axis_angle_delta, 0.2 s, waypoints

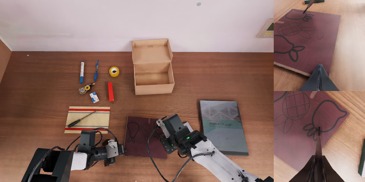R 237 -96 67, 27 18 -95, 54 -84 0, 11. L 192 94 20, 19 -85 -50, -98 -22 -1, 0. Camera 28 17 921, 46 3 -89, 2 -100 -2

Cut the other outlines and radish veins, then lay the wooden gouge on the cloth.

right position: -0.9 -0.9 -1.4; rotation: -0.62 0.73 -0.27 3.7; gripper: 0.0
left position: -1.5 1.0 -2.3; rotation: 0.77 0.55 0.31 7.5
